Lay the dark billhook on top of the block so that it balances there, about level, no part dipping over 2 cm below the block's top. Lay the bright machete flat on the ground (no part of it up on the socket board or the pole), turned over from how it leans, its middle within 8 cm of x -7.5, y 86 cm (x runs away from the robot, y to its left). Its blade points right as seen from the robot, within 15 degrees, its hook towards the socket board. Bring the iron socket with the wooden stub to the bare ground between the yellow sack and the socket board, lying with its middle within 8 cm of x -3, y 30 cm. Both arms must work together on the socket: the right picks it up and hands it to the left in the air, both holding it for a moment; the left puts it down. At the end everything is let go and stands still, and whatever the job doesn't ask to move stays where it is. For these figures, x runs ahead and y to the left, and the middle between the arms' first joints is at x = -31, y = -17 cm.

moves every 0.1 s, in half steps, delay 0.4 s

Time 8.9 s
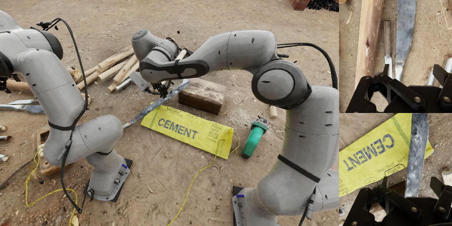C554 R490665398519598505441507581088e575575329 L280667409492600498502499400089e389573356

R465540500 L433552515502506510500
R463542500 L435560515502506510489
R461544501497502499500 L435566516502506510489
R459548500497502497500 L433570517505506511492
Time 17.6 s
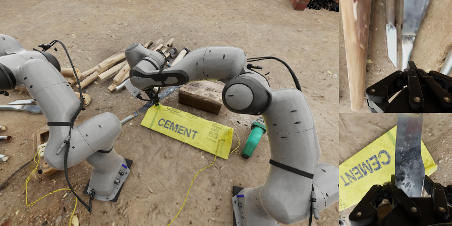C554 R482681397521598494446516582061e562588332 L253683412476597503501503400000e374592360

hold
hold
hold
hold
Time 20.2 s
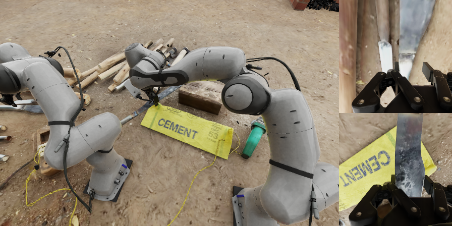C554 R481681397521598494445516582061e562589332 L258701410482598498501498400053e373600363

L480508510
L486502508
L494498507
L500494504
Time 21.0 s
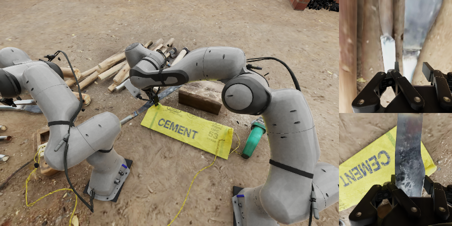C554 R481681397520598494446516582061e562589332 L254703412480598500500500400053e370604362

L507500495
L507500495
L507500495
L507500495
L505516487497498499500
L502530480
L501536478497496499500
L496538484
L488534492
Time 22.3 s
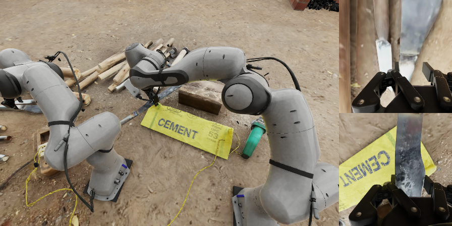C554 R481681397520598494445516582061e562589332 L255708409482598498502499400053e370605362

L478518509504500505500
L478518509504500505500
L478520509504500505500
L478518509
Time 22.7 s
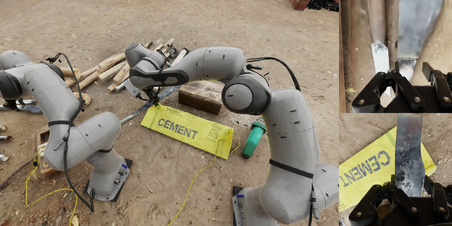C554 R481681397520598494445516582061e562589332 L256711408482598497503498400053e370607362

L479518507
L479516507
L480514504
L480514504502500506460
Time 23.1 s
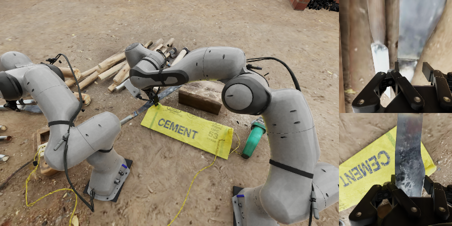C554 R481681397520598494445516582061e562589332 L255712408482598497503498400053e369608362

L481510506502502506460
L484508504502500504460
L488508497501500502460
L490506496501500502460
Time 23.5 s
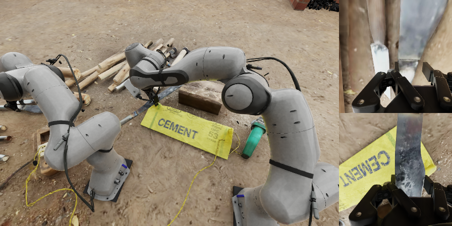C554 R481681397520598494445516582061e562589332 L255713408481598498503498400052e369609362

L490506496501500502460
L490506496
L490506496
L490506496
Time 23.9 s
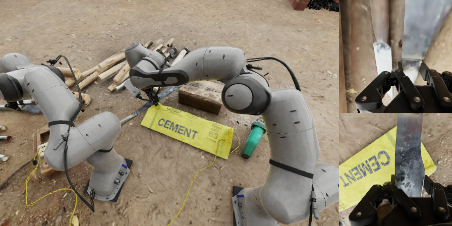C554 R481681397520598494445516582061e562589332 L254713410480598499503499400041e369609362

L490506496
L492506497
L492506497
L494506496
L495506498
L495506498
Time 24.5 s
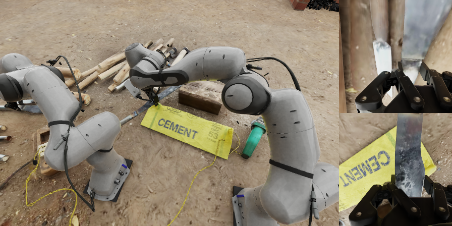C554 R481681397520598494445516582061e562589332 L254713409480598499503499400041e368610362

L495506498
L495506498
L497506497
L497506499
L499506498
L499506498
L499506498
L499504498
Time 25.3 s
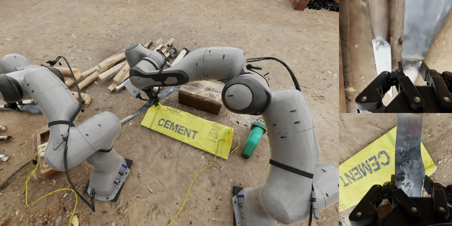C554 R481681397520598494445516582061e562589332 L253713409480598499503499400041e368610362

L499504498
L499506498
L499504498
L499506498500500500514
L499504498500500500513
L499504498500500500513
L501502502500502500506
L506490510
L511490511
L511490511
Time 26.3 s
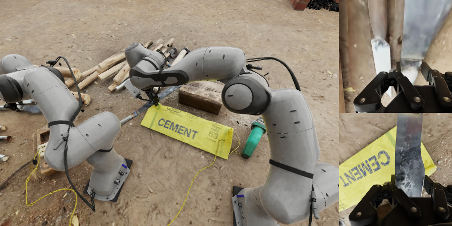C554 R481681397520598494445516582061e562589332 L252715408479598499503499400050e368611362

L510490509
L509490505
L508492499
L507492495
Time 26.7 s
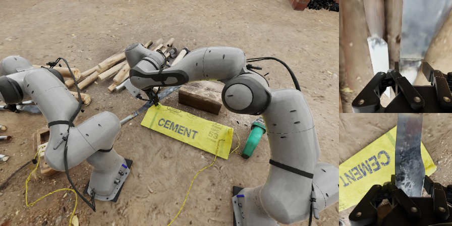C554 R481681397520598494445516582061e562589332 L252715408479598499503500400054e367612362

L502492495
L500494494
L495496493
L490498491
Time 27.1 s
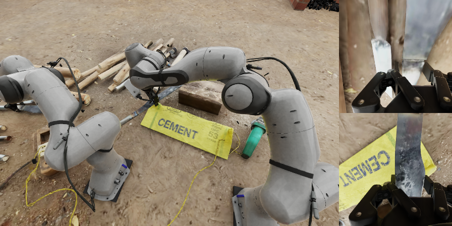C554 R481681397520598494445516582061e562589332 L252715410479598499502500400054e368612362

L491498493
L491500493
L494502496
L497504497
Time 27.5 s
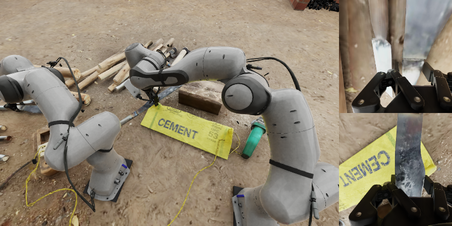C554 R481681397520598494445516582061e562589332 L252714410479598499502500400054e368612362

L497506497
L497506497
L495506498
L495504498
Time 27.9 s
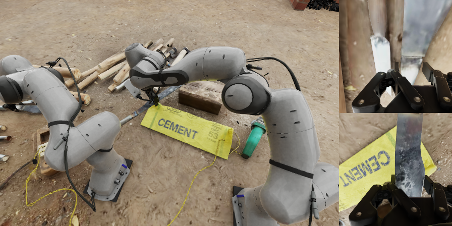C554 R481681397520598494445516582061e562589332 L251714409479598499502500400054e367612361

L496506500
L496506502
L499504503
hold
hold
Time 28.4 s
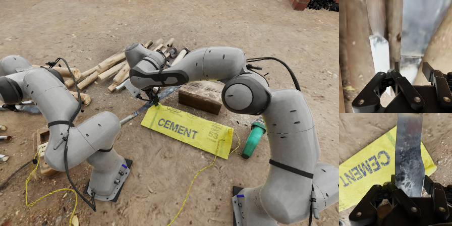C554 R481681397520598494446516582061e562589332 L251714409480598499502499400054e367612361

hold
hold
hold
hold
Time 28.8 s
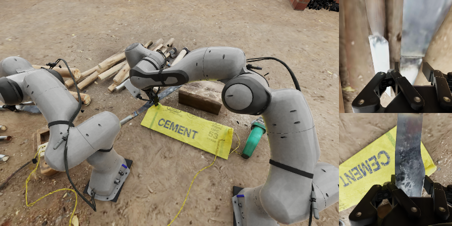C554 R481681397520598494446516582061e562589332 L251714409480598499502499400054e367613361

L502500499500498500460
L502500499500498500460
L502500499500498500460
L501500497500498500460
L501500497500498500460
L501500497500498500460
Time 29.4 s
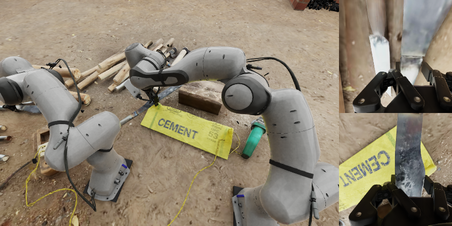C554 R481681397520598494446516582061e562589332 L251714409480598499502499400045e367613361

hold
hold
hold
hold
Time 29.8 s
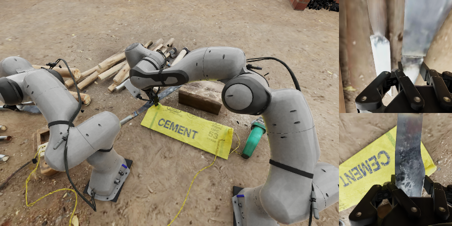C554 R481681397520598494445516582061e562589332 L251714409480598499502500400041e367613361

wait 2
R502490499 L505484496
R504482498 L508466494
R506474498 L513436495
R507468497 L517408495
R509474496 L515406500
R510476494 L520384502
R513478490 L525372503
R512480488 L528368499
R512482488 L525384498496504502490
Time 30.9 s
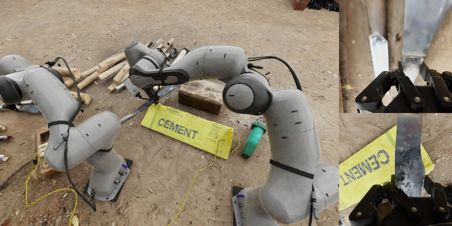C554 R481678398520598496445515582061e562588332 L252712408480598499504500400041e367610361

R512482488495500498490 L524392496496504502490
R512482486495500498490 L521404493496504502490
R512484486493500499490 L517412495496504502490
R512484486493500499490 L515418494497504503490
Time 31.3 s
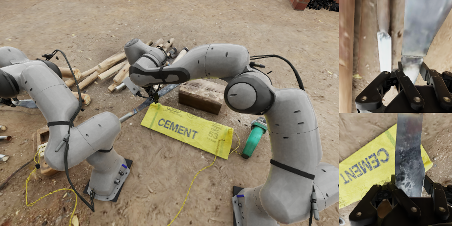C554 R481676398520598497445514583061e563586331 L254700409481598500505501400041e370602361

R512486486493500499490 L511422495497504503490
R512486486493500499490 L511428495497504503490
R511488485493500499490 L510432498497504503490
R511488485492500497490 L508434499497504503490
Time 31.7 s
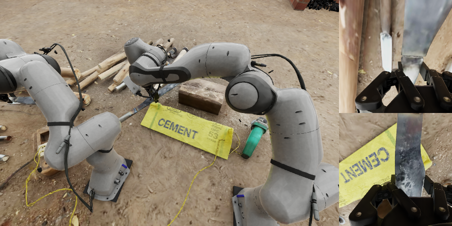C554 R481675398520598497445513583061e563585331 L256692409482598500504501400041e373596360

R511488485492500497490 L508434499498504505490
R509488485493500499490 L507434497496504506490
R508488488493500499490 L506438498496504506490
R507488486493500499490 L506444498498504505490
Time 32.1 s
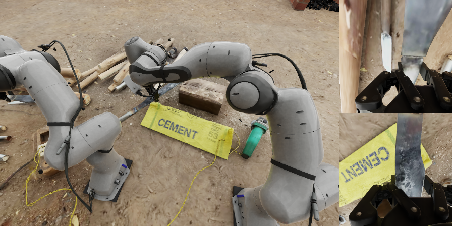C554 R482674398520598498445513583061e563585331 L257688409482598500505501400041e374593360

R507490486493500499490 L504450498497504503490
R507490486493500499490 L501452497497504503490
R507492486491500499490 L501454497497504503490
R507492491493500499490 L500452500498504505490
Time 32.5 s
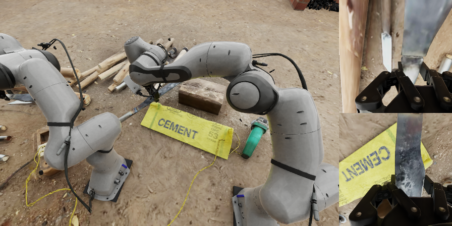C554 R482673398520598498445513583061e564585330 L258685409481598499505500400041e375591360

R505494496 L500456500498504505490
R503496501 L503468501
L504486500
R497500503
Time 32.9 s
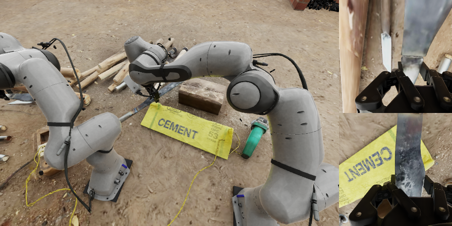C554 R483673397520598496446515583061e564584330 L258684409481598499504500400041e376590360

R497502503 L499510498
R497502503 L497510499
R497502503 L494506500
R497504503 L493502503
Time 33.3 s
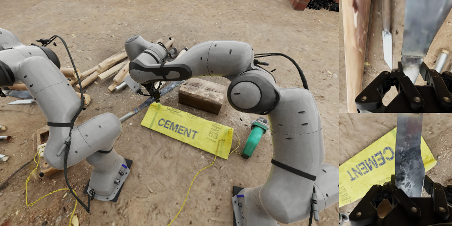C554 R483672396521598494446517582061e564584330 L259678409479598499503499400041e377587359

R496504502 L492500506
R496504502 L492500506
R496504502 L492500506
R496504500 L492500506
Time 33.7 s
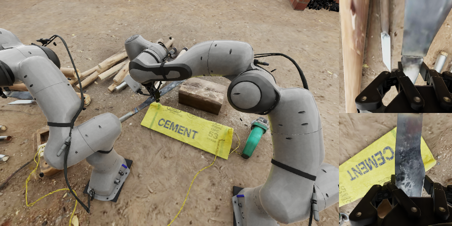C554 R483672396521598494446517582061e564584330 L259679408480598498503499400041e378587359

R496504500 L493500503
R496502500 L493502503
R498502501 L494502502
L494502502
L496502502
L496502502
L496502502
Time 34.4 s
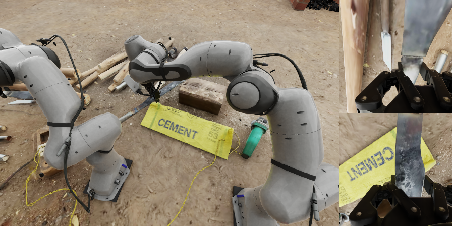C554 R483672396521598494445517582061e563584330 L259679408480598498503499400041e378587359

hold
hold
hold
hold
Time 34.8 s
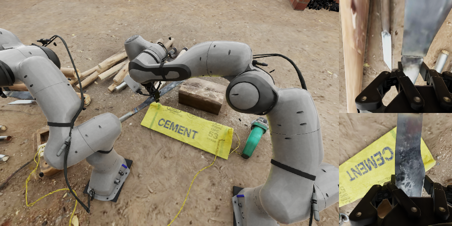C554 R483672397521598494446517582061e563585330 L259679409479598498502499400041e378587359

hold
hold
hold
hold
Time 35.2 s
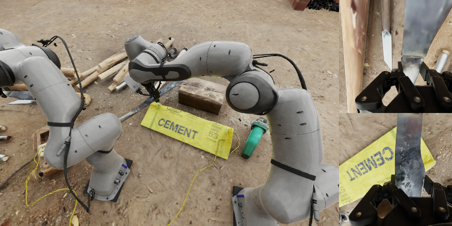C554 R483672397521598494446517582061e563585330 L258679409479598498502499400041e377588360

hold
R519484503501498502490 L530490505
R536470509503498503490 L560480507501502497490
R555454512503498503490 L586470509
R553454508 L587468505
R558450504504496505490 L601462499501502497490
R558450499506494504490 L607460492
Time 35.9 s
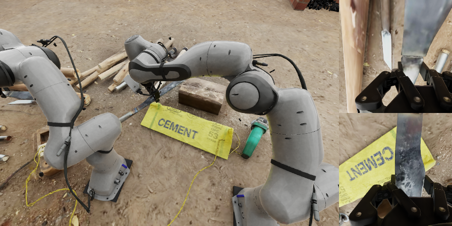C554 R483672397521598494445517582061e564584330 L258679409479598498502499400041e378587360

R561450500507494506490 L616460488500502500490
R551460498507496506490 L603468487
R554462499507496506490 L609470487
R558462499507494506490 L614470487501500497490
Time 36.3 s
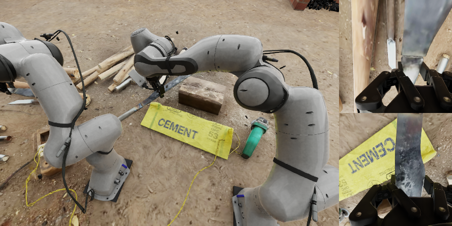C554 R490666400520598494445516582061e568580329 L267676413479598499500499400041e383581360

R564458501509494507490 L621470488
R553464502509496505490 L604474489502502499490
R557464502509494507490 L606472490
R560464503509494507490 L611474490
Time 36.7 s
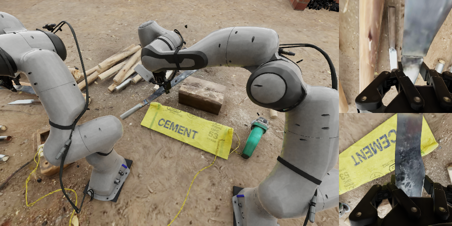C554 R498659402518598496443514581061e574573327 L278671414479598499498498400041e391573358

R564462503510492509490 L618472492504502498490
R555468503509494507490 L603476491
R560468503512494508490 L607476492
R562468504512494508490 L609476491504502498490
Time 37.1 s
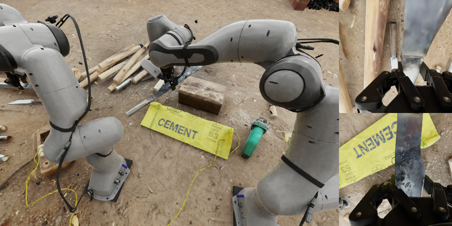C554 R505654403516599498441512580061e580567323 L290668415479598499497498400041e399566355

R568468506513492510490 L616476492
R558472504512494508490 L602480494504504498490
R563474506514492507490 L606482494
R565474505515492509490 L608482494
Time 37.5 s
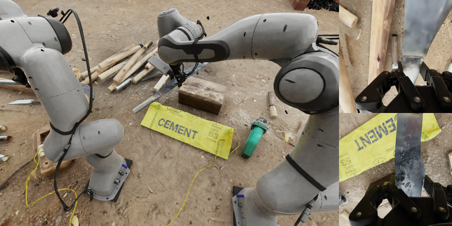C554 R513649405513599500439508579061e585562318 L302665416479598499496498400041e405560350

R570474507515490511490 L617482494504504500490
R561478505514494507490 L600484495504504500490
R566478507516494508490 L605484497506504498490
R567480509517492510490 L608484498506504498490
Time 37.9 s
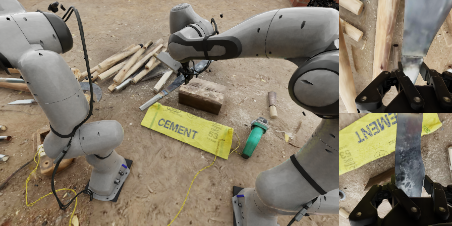C554 R522645407509600503436503577061e589557312 L314663417480598499495498400041e410555344

R574480510520490511490 L617486499506504498490
R567482509516492508490 L603488498504504498490
R572482511518492507490 L608488498504504498490
R573480513518492507490 L610488497504504498490
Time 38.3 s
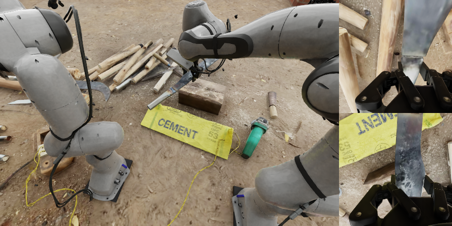C554 R530643408504600507433498574061e592552305 L325661418479598499493498400041e414552338

R578480515519492509490 L618488498504506498490
R568482513518494507490 L604488495503504497490
R571480514520494507490 L606490494503504497490
R573480515521492509490 L609490491501504497490
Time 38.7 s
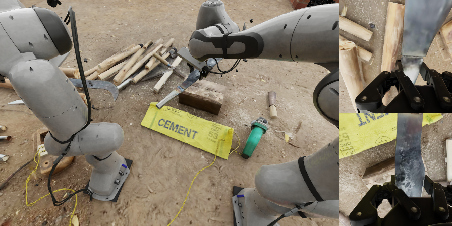C554 R539641410498599511429491570061e593549298 L337660420479598500492498400041e416549332

R579478517522492510490 L618492492
R569480514518494507490 L602492490501504497490
R573480515521494509490 L605492491501506497490
R573480515522492510490 L606492488
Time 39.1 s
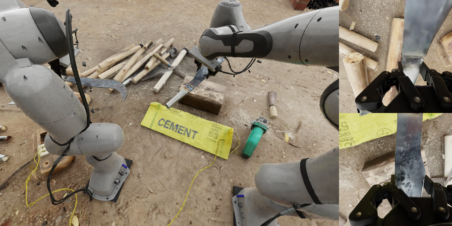C554 R548639412492598516427484566061e593547292 L349659422479598502490499400041e419548327

R578478515523492512490 L613492489
R571480514520494507490 L597492488500504500490
R573480513520494507490 L599492489
R570478512521494509490 L601494488500504500490
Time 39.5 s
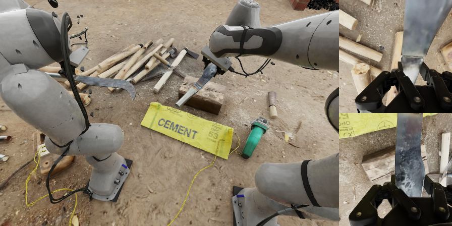C554 R557637413485597520424476561061e593546287 L362659424480598502488500401041e420547323

R575478512523492512490 L610494488500504500490
R566480511521496509490 L594494486
R567482511521496509490 L596494486498506501490
R564482508521494509490 L598492485
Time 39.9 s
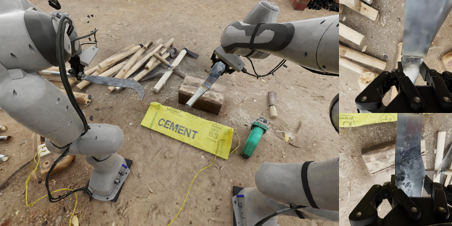C554 R566635415477594525423467554061e594545283 L374659426480598503487500401041e422547320

R566480507522492510490 L605492486
R559482506518496507490 L590492486498504501490
R555482503519496509490 L591494485
R551482498517494510490 L596494486500504500490
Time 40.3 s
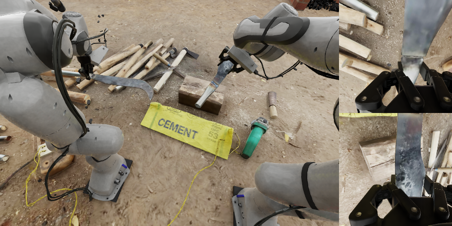C554 R573633416469590530422457547061e595545281 L387659427480598504485501401041e423546318

R550482496518492512490 L604494484
R544484492515496509490 L588494482499504498490
R542484491513496510490 L593494483
R538484488514494512490 L595494484497504499490
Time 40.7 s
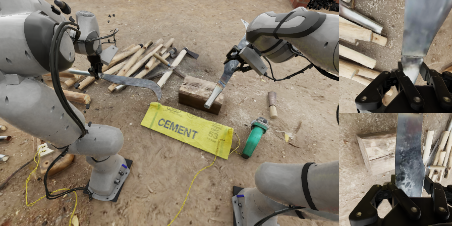C554 R580631417461585535423449538061e596545280 L399659429480598504483500401041e425546318

R538482486514492513490 L604494484
R534486488512494512490 L589494484
R536486487512494512490 L592494487499502498490
R533486486512494512490 L594494491
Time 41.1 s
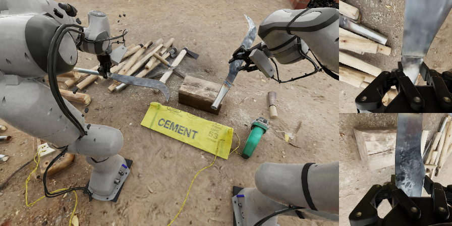C554 R585630417454580539424442529061e597545279 L411659430480598505481501402041e426546318

R532486484514492513490 L602494494497502499490
R529488486512496512490 L585494495
R529490486510496513490 L588496498496502500490
R528490484511494515490 L591498501496502500490
